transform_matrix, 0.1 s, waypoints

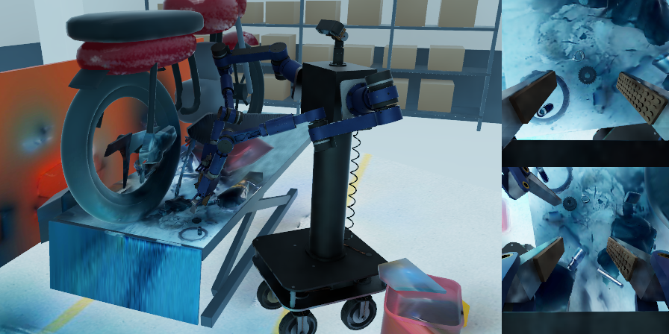R 480 -166 118, 33 28 -90, 64 -77 0, 57. L 547 -39 69, 28 -31 -91, -75 -67 0, 75. Camera 939 1675 891, -32 -88 -34, -94 34 0
right matrix: 0.694 0.639 0.332 0.480 0.575 -0.769 0.278 -0.166 0.433 -0.002 -0.901 0.118; gripper: 0.057
left matrix: 0.603 -0.745 0.285 0.547 -0.676 -0.667 -0.314 -0.039 0.424 -0.003 -0.906 0.069; gripper: 0.075

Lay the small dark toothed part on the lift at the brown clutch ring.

right matrix: 0.691 0.643 0.331 0.480 0.579 -0.766 0.280 -0.166 0.433 -0.002 -0.901 0.118; gripper: 0.060
left matrix: 0.597 -0.751 0.282 0.547 -0.681 -0.660 -0.316 -0.039 0.424 -0.003 -0.906 0.069
